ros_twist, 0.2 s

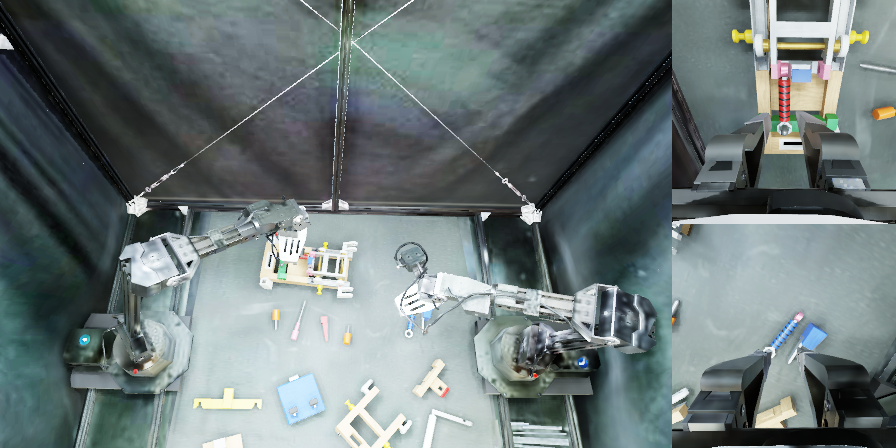R 107 -205 131, 14 4 -99, 40 -92 2, 22. L 258 102 104, 1 4 -100, -100 9 0, 24. Camera -215 28 1236, 44 -2 -90, 1 -100 3

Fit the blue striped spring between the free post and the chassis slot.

right_twist: {linear: {x: -0.035, y: 0.008, z: -0.061}, angular: {x: -0.01, y: -0.07, z: -0.70}}
right_gripper: {position: 0.022}
left_twist: {linear: {x: 0.005, y: 0.004, z: -0.006}, angular: {x: 0.01, y: 0.00, z: 0.02}}
left_gripper: {position: 0.024}
